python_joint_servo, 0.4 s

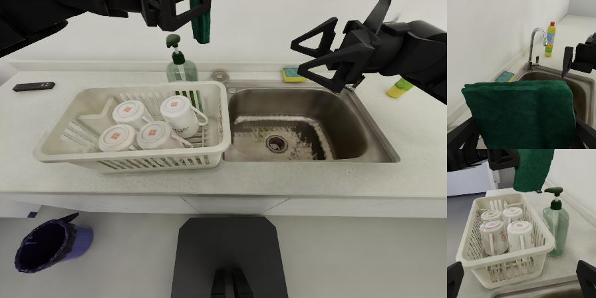R joints -58 59 57 -104 -88 40 22, 505 -127 271, 15 98 -13, 98 -16 -6, 99. L joints 85 -52 -77 110 92 -7 -21, 567 67 337, 41 -89 -20, -91 -42 0, 77. Torso joints 78. Base. Camera 220 24 413, 51 -1 -86, -2 -100 0
right.servo_j([-1.020, 1.034, 0.999, -1.820, -1.536, 0.696, 0.380])
right.gripper.move(0.099)
left.servo_j([1.487, -0.908, -1.351, 1.918, 1.599, -0.127, -0.365])
left.gripper.move(0.077)
torso.move(0.078)
base.move(0.000, 0.000, 0.000)

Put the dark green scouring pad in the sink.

right.servo_j([-0.992, 0.981, 0.990, -1.796, -1.475, 0.740, 0.316])
left.servo_j([1.416, -0.836, -1.351, 1.907, 1.481, -0.281, -0.226])
left.gripper.move(0.060)
